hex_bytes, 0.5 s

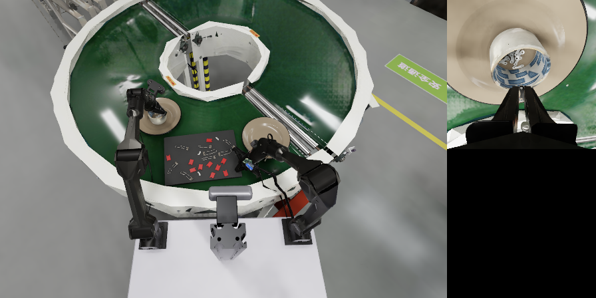R 61 968 396, -44 89 -4, -65 -29 70, 0. L -332 895 686, -1 89 45, -87 -23 43, 6. Camera 997, 0 89 46, 100 0 0

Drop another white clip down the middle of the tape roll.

800800800800800800FFF7C068379A88E84183E946
